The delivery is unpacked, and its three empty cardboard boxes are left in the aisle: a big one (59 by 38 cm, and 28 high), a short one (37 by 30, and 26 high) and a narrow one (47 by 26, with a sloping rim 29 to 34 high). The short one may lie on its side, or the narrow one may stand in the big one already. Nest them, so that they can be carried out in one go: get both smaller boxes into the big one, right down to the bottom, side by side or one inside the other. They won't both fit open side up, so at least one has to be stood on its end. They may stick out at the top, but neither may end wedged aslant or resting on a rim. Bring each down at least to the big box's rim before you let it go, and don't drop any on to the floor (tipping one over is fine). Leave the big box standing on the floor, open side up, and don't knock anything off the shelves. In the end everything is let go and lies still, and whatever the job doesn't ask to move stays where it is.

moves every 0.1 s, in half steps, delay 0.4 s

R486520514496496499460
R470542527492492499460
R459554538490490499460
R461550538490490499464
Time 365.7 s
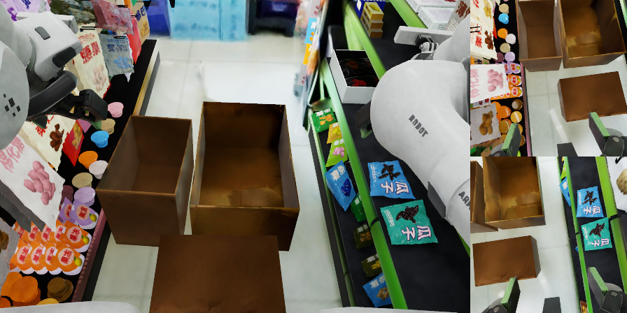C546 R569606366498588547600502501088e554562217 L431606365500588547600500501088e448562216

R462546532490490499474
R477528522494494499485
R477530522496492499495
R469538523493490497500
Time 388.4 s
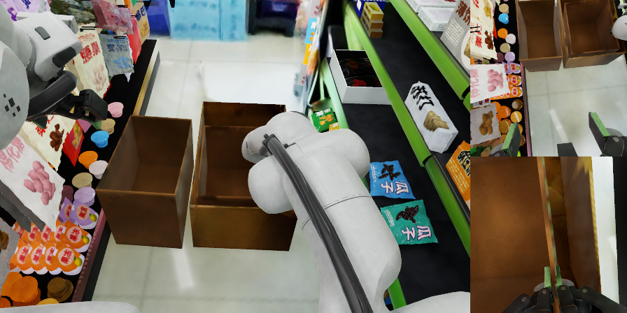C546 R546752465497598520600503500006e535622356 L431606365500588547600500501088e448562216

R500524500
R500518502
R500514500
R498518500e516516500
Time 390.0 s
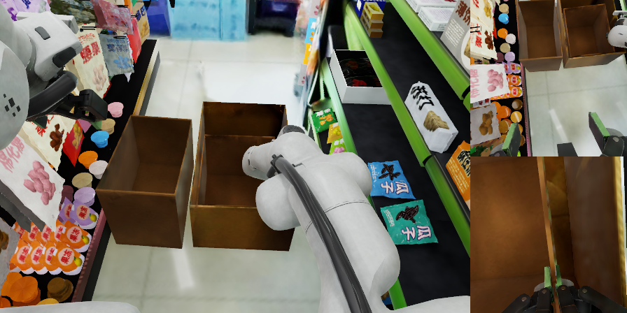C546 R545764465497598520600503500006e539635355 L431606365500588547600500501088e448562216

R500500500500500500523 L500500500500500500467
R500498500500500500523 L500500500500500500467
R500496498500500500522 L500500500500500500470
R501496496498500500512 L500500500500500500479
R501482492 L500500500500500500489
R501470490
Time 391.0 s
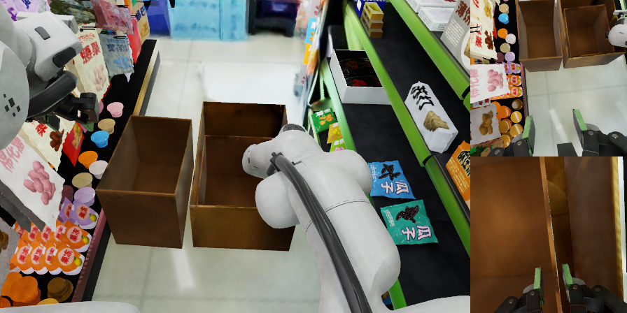C546 R545762464497598519600503500029e538631356 L431606365500588547600500501054e447561217

R498452476504500501500 L510538525490516503500
R496432470e505408493 L516558540486518502500
R495448479e509432495 L511534535492512501500
R501458478503500504500 L506528527492514503500
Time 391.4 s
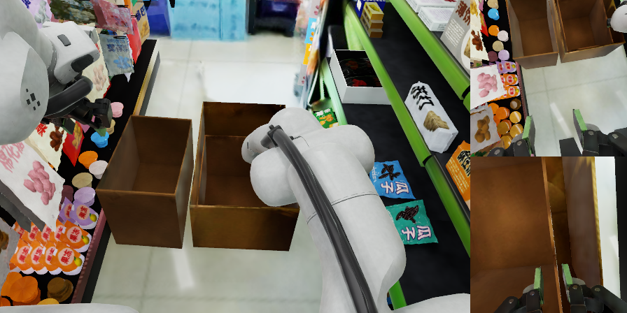C546 R545750462497598520600503500029e535614356 L435613370502591541600502491054e444553226

R500456474505500503500 L504536526490518503500
R493434467507498505500 L508554539488520504500
R493448477 L505534534494512503500
R498460474505500503500 L502528524494512503500
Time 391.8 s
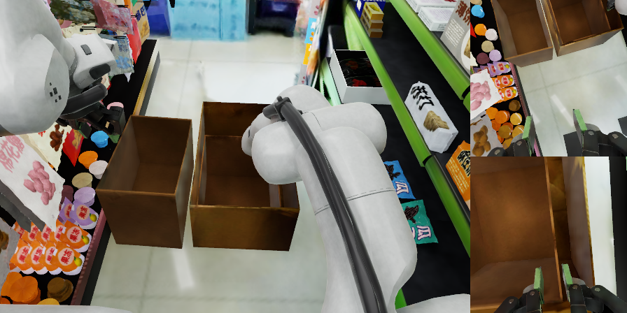C546 R544739458495598521600505500029e536602355 L437622376504594534598502481054e441546236

R500458472505500503500 L500536524492518503500
R495434464507498505500 L502552538488520504500
R494448473505498505500 L503534534494514503500
R500458472505500503500 L500526526496514503500
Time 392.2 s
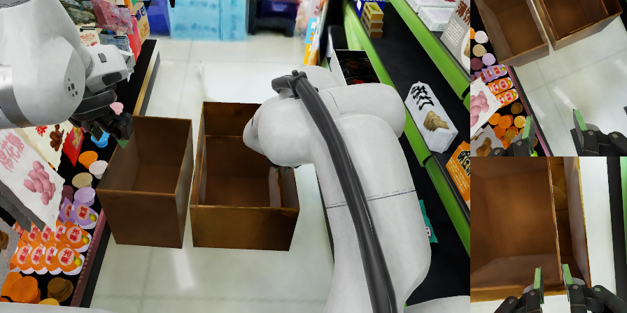C546 R544728454493596525600507501029e538587351 L439630382506596527595504468054e439540251

R500458470505500503500 L498534525494518503500
R496434462507498505500 L497552537490520503500
R498450472505498503500 L501534532494514503500
R504460471504500501500 L496526527496514501500
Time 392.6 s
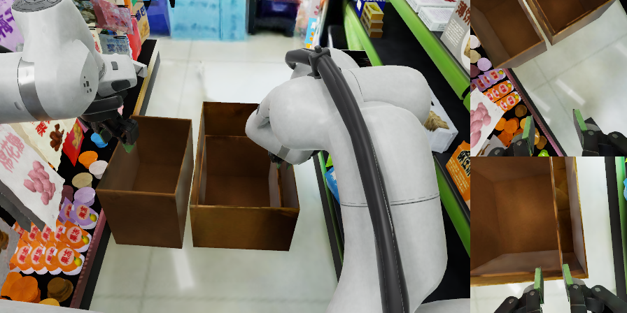C546 R544717449490595529599510501029e541577347 L439639387506598521590504457054e438537262

R500458470504500501500 L493532523496520503500
R500436460507500503500 L493552535492522503500
R502450469 L498536531494512503500
R504460471504498501500 L494528527496512503500
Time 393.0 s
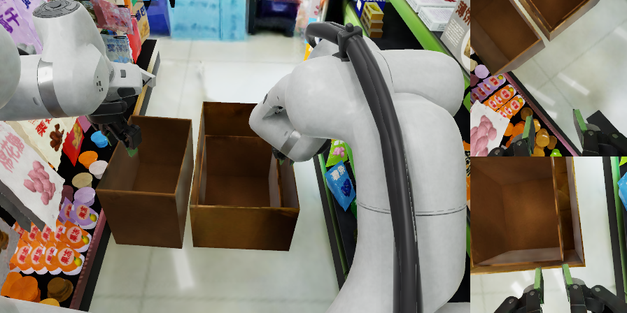C546 R545706443488594532599513502029e545566340 L439647393505599516583504445054e439535277

R502458469504500501500 L490532526496520503500
R506436459507500503500 L489550532494522503500
R503452467 L494534529496514503500
R504462469502500500500 L494528525498514502500
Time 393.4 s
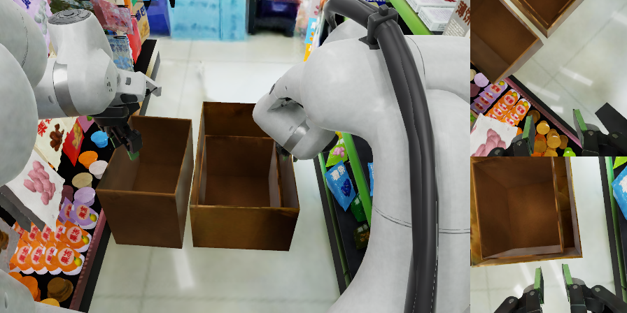C546 R545696437486592536599514502029e547557332 L437655399504599511575504434054e440536289

R505460469 L490534526496520503500
R508438458504500499500 L485552533494522503500
R505454467 L490536528496514503500
R509464468502500500500 L491528524498514502500
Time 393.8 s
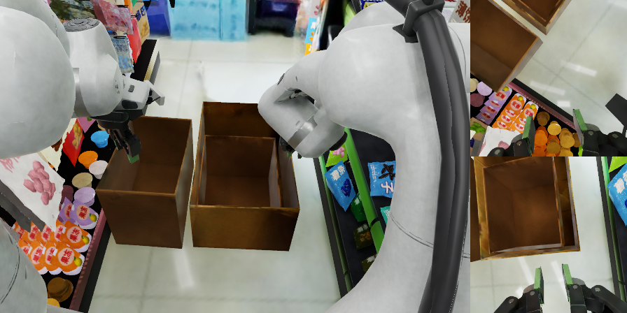C546 R546686432485591539599516502029e549550324 L436663404503600507567503426054e442538299

R509460466 L488534526498520502500
R512438456504502497500 L481554535497520505500
R507454465 L488538528498514502500
R509466468 L489534524498516502500
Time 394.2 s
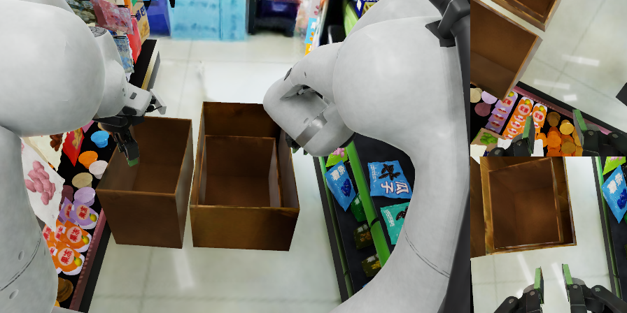C546 R548676425485590541599516502029e550543312 L434671409501600504554503416054e444542310

R514464470500502498500 L482540527498522502500
R515446461 L477560536496522503500
R511444454502500498500 L480562539496522503500
R516452459501502496500 L481554535498522502500
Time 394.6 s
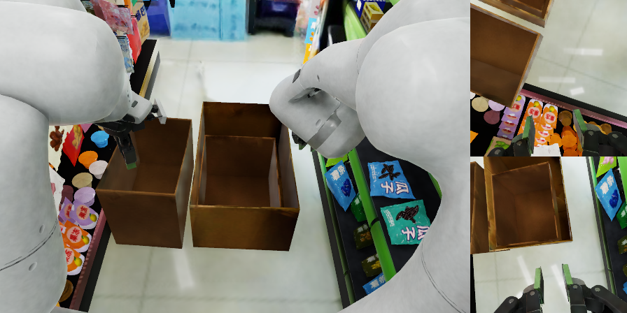C546 R551666419486589543599515501029e551539302 L431680414499600502544502410054e445547319

R518452459501502494500 L477556534499522504500
R508470473 L485538520500514502500
R512468470499502496500 L487538520500512502500
R517462467 L483544523500518502500
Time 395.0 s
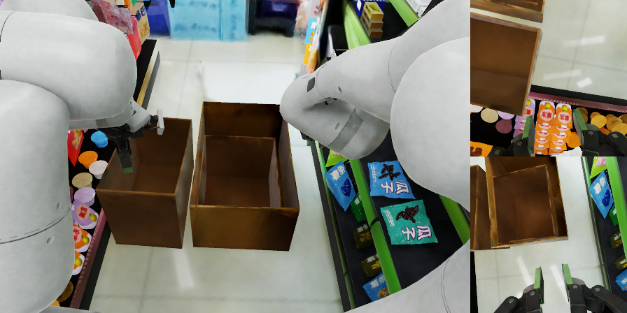C546 R554655412488589544599514499029e554536289 L427691420497600500528501404054e445554329

R524444454499502494500 L476564530498520502500
R513460464 L485546522498512500500
R514468470499504494500 L487538518500510500500
R519464467499504494500 L486546516500514502500
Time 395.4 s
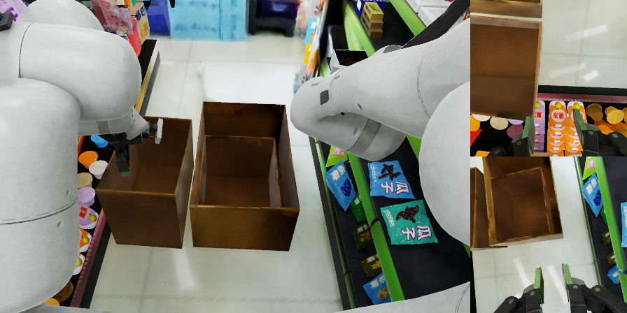C546 R557647407491589545599512498029e554535277 L423700425495600500516501401054e444560336

R524448456499504492500 L481566521500514502500
R515462463 L487550518500510502500
R513476476497502494500 L494530513
R515482482 L497526507500504500500
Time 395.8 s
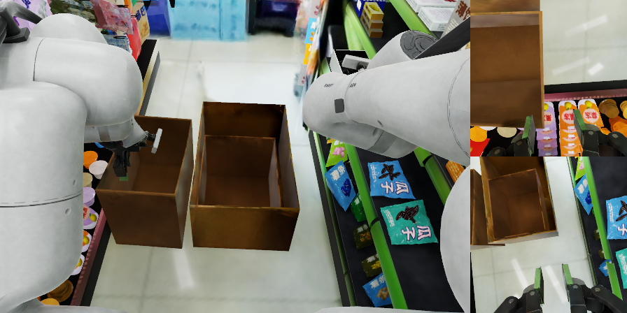C546 R562637399494589545600509495029e552536262 L419712429494600500504500400054e441569343

R515474478499502494500 L495536505
R509478478e477512469 L493532505
R510488482 L497520505
R508492489497502496500 L499514504500502500500
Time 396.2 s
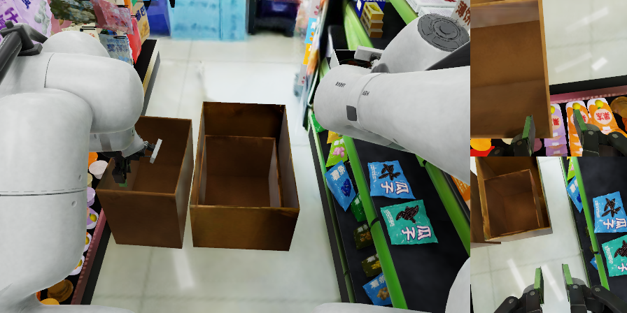C546 R564630394497589545600507494029e550539253 L418720431493600500499500400054e440576348

R504490489 L497514505
R504490489 L497516505
R508490489 L497514505500502500500
R508492489 L499514504
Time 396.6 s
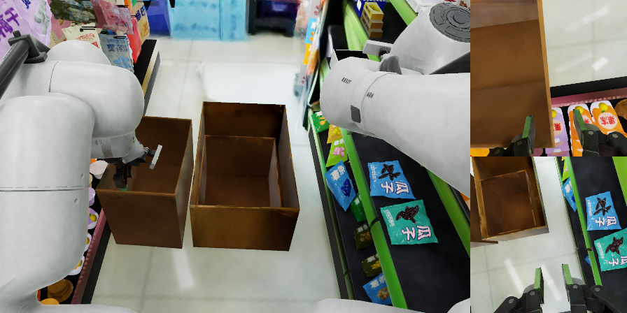C546 R567626390499590545600505493029e547541247 L417726432493600500498500400054e439580350

R507494491499500496500 L497510505
R503498493 L498506502
R501502496
R502504498
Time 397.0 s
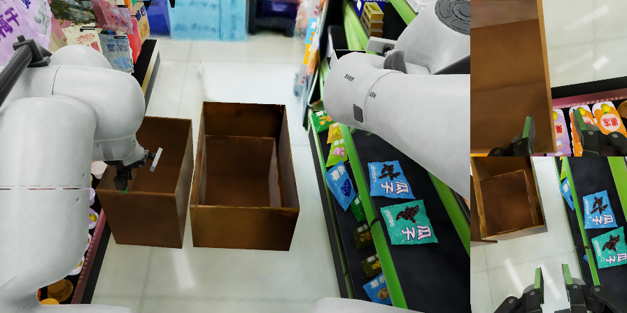C546 R568623389500590544600504492029e546542245 L417729432493600500497500400054e439583351

hold
hold
hold
hold
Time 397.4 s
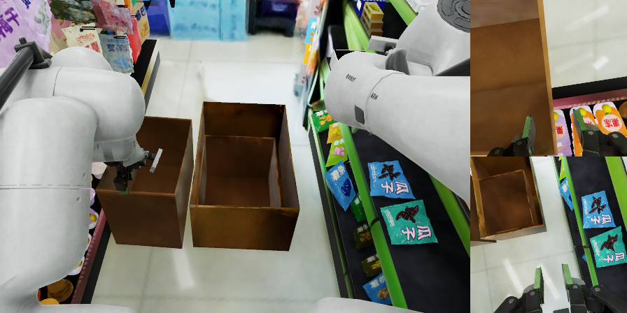C546 R568623388500590544600504492029e545542244 L416730432493600500497500400054e438583351

hold
hold
hold
L500522500
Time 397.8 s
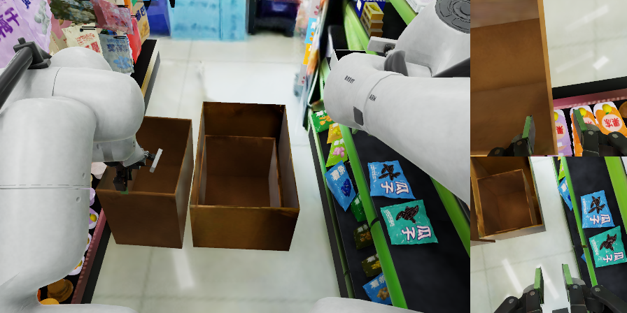C546 R568623388501590544600503492029e545542244 L416730432493600500497500400054e438585352

L500542500
L498548502
L499524504
L500510502
L502514500
L500522498
L498520502
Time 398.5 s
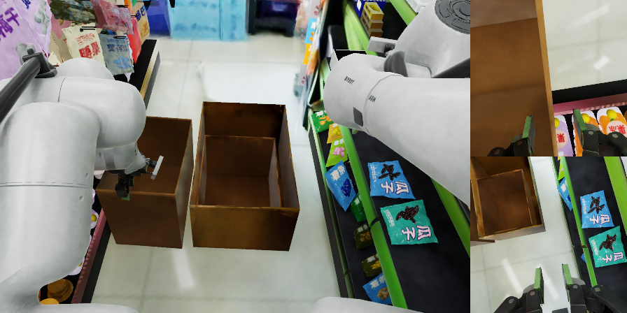C546 R568623388501590544600503492029e545542244 L416738433493600500497500400054e438590354

L498514502
L500512502
L500514500
L500514500
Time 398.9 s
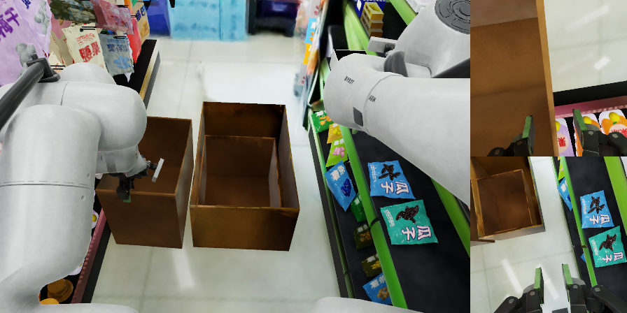C546 R568623388501590544600503492029e545542244 L416741432493600500497500400054e437592355

L500506500
hold
hold
hold
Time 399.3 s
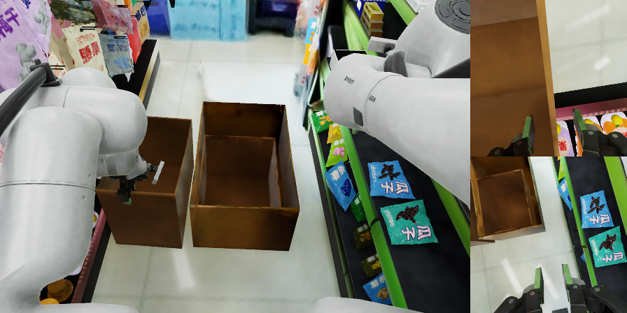C546 R568623388501590544600503492029e545542244 L416744432493600500497500400054e437594355

hold
L500504500500502500460
L500510498500502500460
L500510500500500500460
L500504502502500500460
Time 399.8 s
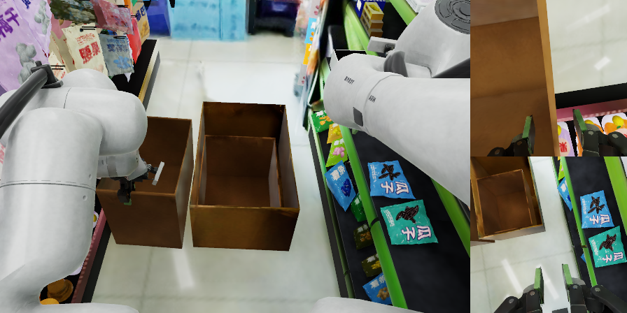C546 R568623388501590544600503492029e545542244 L416744433493600500497500400054e437595356

L500500502500500500468
L500500500500500500478
L500500500500500500487
L500500500500500500492
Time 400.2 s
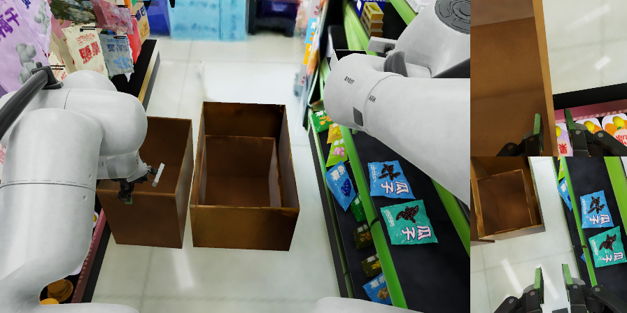C546 R568623388501590544600503492029e545542244 L416746432493600500496500400027e437596356

L500500500500500500492
L502484500500500500492
L504466501
L510436501
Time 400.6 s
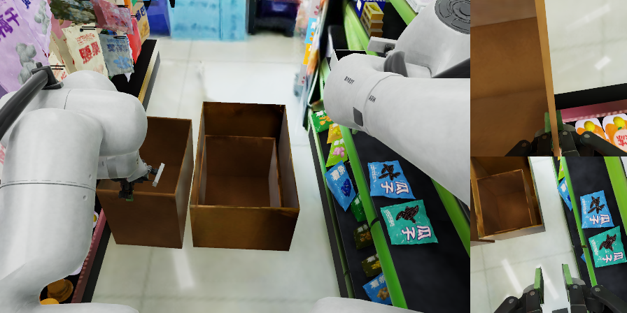C546 R568623388501590544600503492029e545542244 L416746432493600500496500400008e437595355

L512420498
L512402500
L510392501
L506386499
L502388500
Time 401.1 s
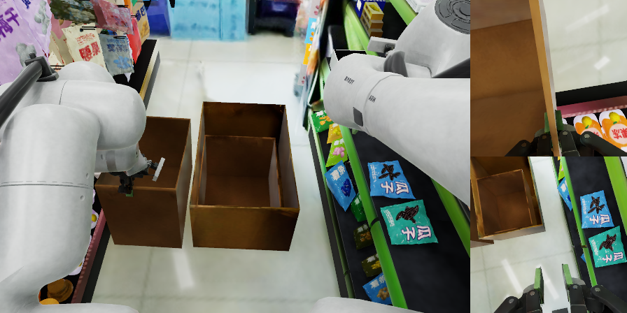C546 R568623388501590544600503492029e545542244 L418735432493600500496499400008e438587352

L500390502500496502492
L502390502
L504388501
L504388501
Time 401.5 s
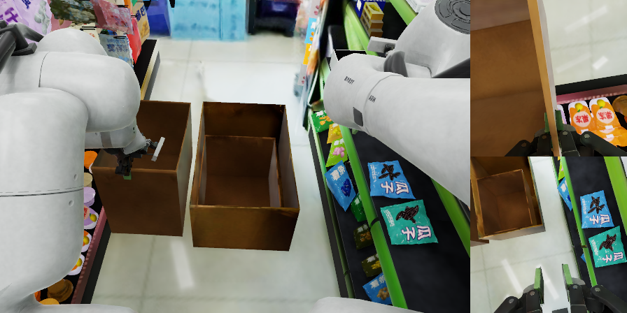C546 R568623388501590544600503492029e545542244 L420715433493600500496500400008e439573346

L504388501500498500492
L509388503
L515390506500498502492
L521390507
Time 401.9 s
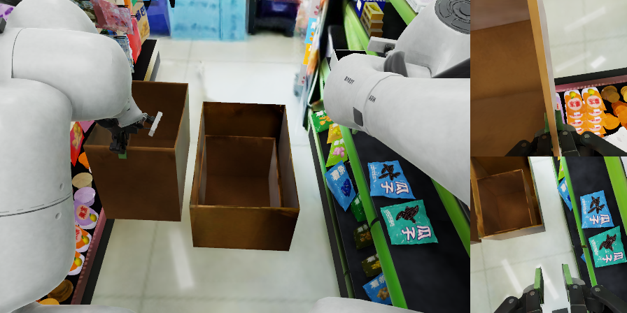C546 R568623388501590544600503492029e545542244 L420689433493600500497500400008e440560335

L525392506
L525390506
L527392508500500502492
L532394511499500504492
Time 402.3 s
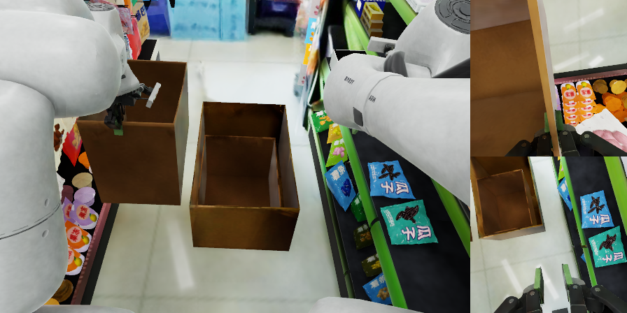C546 R568623388501590544600503492029e545542244 L423666434492600500499500400008e441552326

L534394513499504506492
L532392513497508507492
L517436508499504504492
L505480503
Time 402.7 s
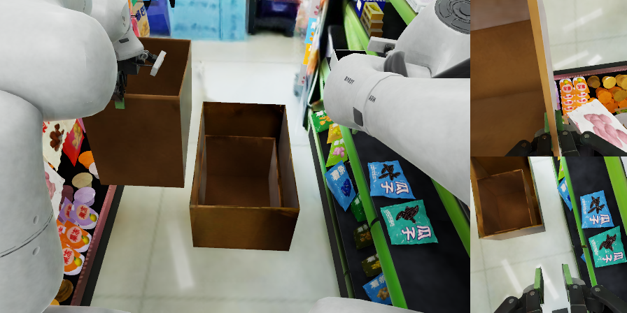C546 R568623388501590544600503492029e545542244 L428646435491600499499499400008e443547320

L497510505
L499500506
L501490506
L501492504
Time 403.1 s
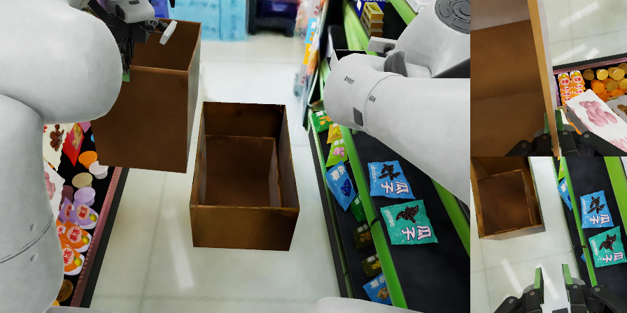C546 R568623388501590544600503492029e545542244 L433629436487599498495497400008e444546319

hold
hold
hold
L523460507499512504492
